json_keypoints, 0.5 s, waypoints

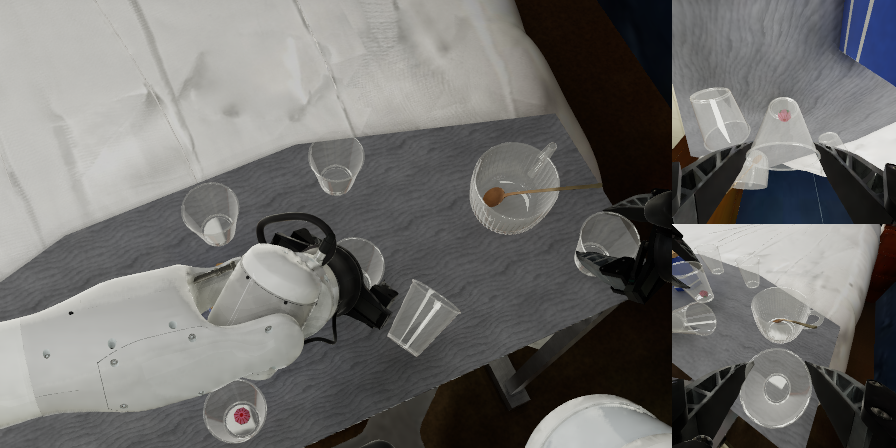R 233 -432 73, 61 35 -71, 49 -87 0, 69. L 321 -158 71, 29 -49 -82, 87 50 1, 69. Camera 51 -10 967, 34 -15 -93, -41 -91 0
{"right": {"points": [159.0, -473.9, 157.5, 210.7, -393.3, 72.5, 254.9, -470.9, 72.7]}, "left": {"points": [286.3, -98.6, 169.1, 359.6, -135.5, 70.8, 282.2, -180.1, 70.3]}}

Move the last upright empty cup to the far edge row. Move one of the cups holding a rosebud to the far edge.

{"right": {"points": [159.1, -472.7, 177.4, 211.1, -393.0, 92.4, 254.2, -468.2, 92.4]}, "left": {"points": [286.8, -98.0, 188.9, 359.3, -135.7, 90.8, 283.7, -179.1, 90.3]}}
